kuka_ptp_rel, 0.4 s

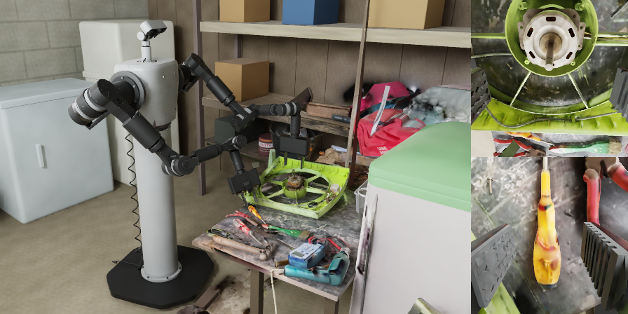R joints -54 109 34 -61 -5 91 106, 488 25 63, 40 -16 -90, -72 -67 -20, 44. L joints -136 -92 134 -68 -29 104 -120, 637 239 190, 1 1 -100, 98 -21 0, 80. Camera 1031 -1677 936, -32 88 -34, 94 34 0

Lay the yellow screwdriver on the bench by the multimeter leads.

R: PTP_REL {A1 0.12, A2 0.37, A3 -0.55, A4 0.19, A5 -0.22, A6 -0.07, A7 0.99}
R: GRIP(43.7)
